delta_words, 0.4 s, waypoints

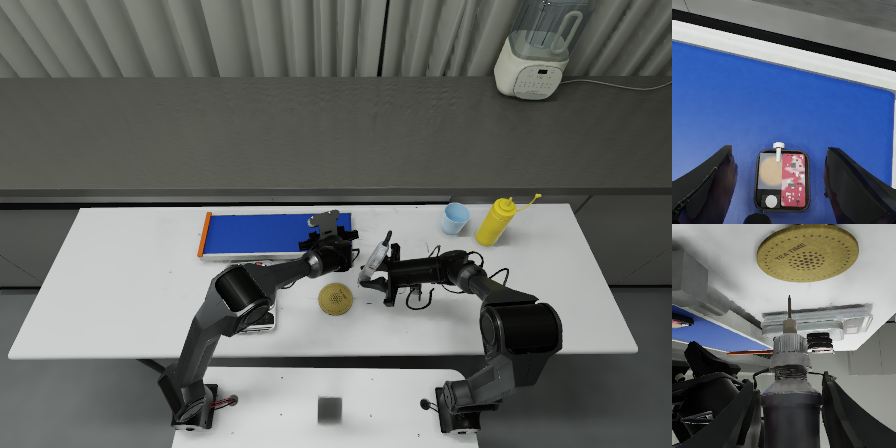R 71 803 400, -84 52 16, -19 0 -98, 33. L -34 850 556, -18 68 71, 97 0 25, 50. Camera 933, 0 82 57, 100 0 0

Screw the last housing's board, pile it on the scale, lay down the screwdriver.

R right 0 tipaway 0 close 25 L right 1 down 37 tipnear 2 tipleft 3 open 1
